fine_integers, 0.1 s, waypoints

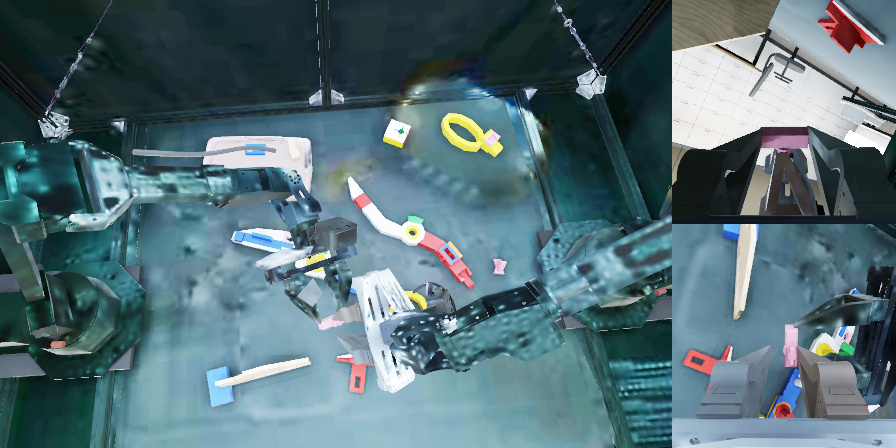R -75 14 159, 25 53 -81, 90 17 39, 24. L -53 33 142, -93 -25 -26, 34 -83 -44, 39. Camera -168 27 795, 37 -3 -93, -9 -100 -1
-7508,1401,15931,-17141,-23109,-9164,2355,-5297,3278,14239,-22324,-8581,18308,3906

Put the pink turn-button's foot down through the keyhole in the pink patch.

-7326,1185,16331,-17182,-23222,-9189,2202,-5314,3079,14239,-22271,-8678,18350,2676
